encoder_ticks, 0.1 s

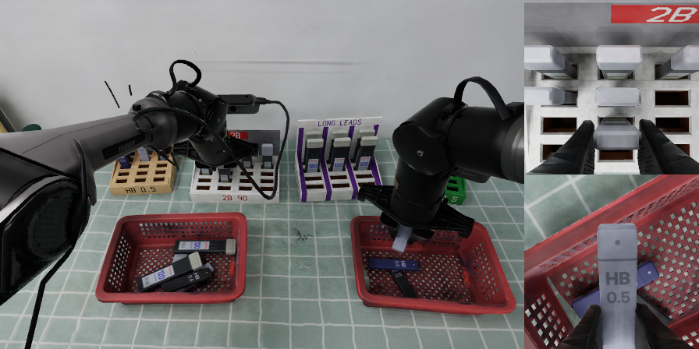R joints 27 100 -67 -13 59 65, 317 -182 103, 12 -15 -98, -51 -86 7, 17. L joints -23 125 -97 11 41 -29, 491 108 82, 43 -2 -90, -4 -100 0, 21. Camera 18 26 553, 68 1 -73, 0 -100 -2
2351,3183,1282,1894,2723,2783,17,1781,3476,946,2174,2519,1718,21

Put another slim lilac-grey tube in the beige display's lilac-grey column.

2504,3209,1279,1607,2719,2823,0,1779,3478,946,2172,2516,1722,34
